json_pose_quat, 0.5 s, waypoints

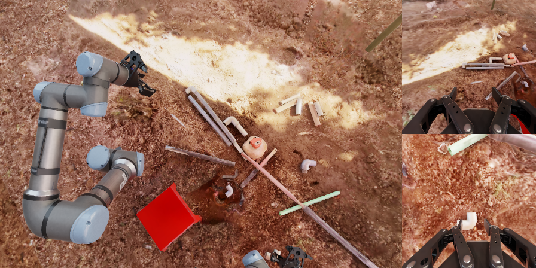R 447 -498 67, 14 9 -99, 53 -85 0, 58. L 375 446 457, 49 0 -87, 1 -100 1, 88. Camera 260 -91 1320, 18 25 -95, 81 -58 0
{"right": {"position": [0.447, -0.498, 0.067], "rotation": [0.023, -0.958, -0.274, -0.082], "gripper": 0.058}, "left": {"position": [0.375, 0.446, 0.457], "rotation": [0.001, 0.967, 0.008, 0.254], "gripper": 0.088}}

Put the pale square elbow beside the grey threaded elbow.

{"right": {"position": [0.454, -0.492, 0.013], "rotation": [0.025, -0.955, -0.285, -0.082]}}
